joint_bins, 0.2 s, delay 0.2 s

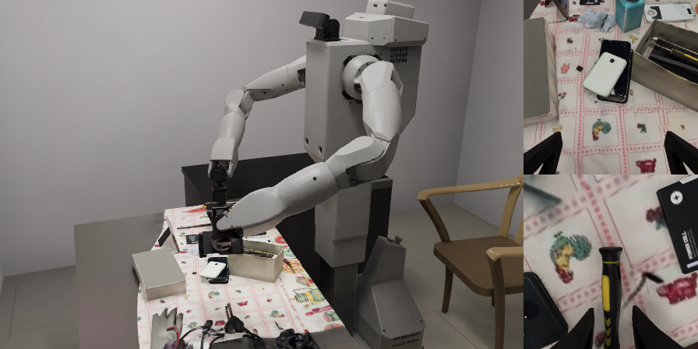R joints -58 -42 98 95 -65 -50 -4, 499 -82 28, 13 21 -97, 85 -53 0, 31. L joints 57 55 -75 -58 36 -21 83, 614 367 177, -15 -73 -67, -98 21 0, 81. Camera 974 1695 913, -33 -88 -34, -94 35 0

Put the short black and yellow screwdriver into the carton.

129 129 129 126 129 130 129 88 128 128 128 128 128 128 128 229
